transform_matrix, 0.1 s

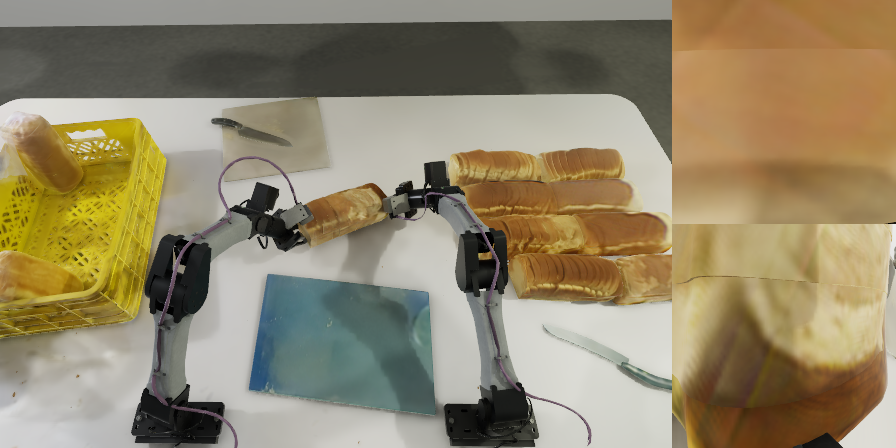R 602 -150 44, 29 81 -51, 66 22 72, 4. L 484 106 46, 27 -54 -79, -89 -46 1, 50. Camera -91 -23 1002, 54 2 -84, 1 -100 -2
right matrix: -0.690 0.664 0.288 0.602 0.545 0.216 0.810 -0.150 0.476 0.716 -0.511 0.044; gripper: 0.004
left matrix: 0.376 -0.886 0.273 0.484 -0.699 -0.464 -0.544 0.106 0.608 0.014 -0.794 0.046; gripper: 0.050

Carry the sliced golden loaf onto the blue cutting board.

right matrix: -0.684 0.670 0.289 0.601 0.550 0.214 0.807 -0.150 0.479 0.711 -0.515 0.041; gripper: 0.005
left matrix: 0.375 -0.888 0.266 0.482 -0.704 -0.460 -0.541 0.107 0.603 0.016 -0.798 0.042
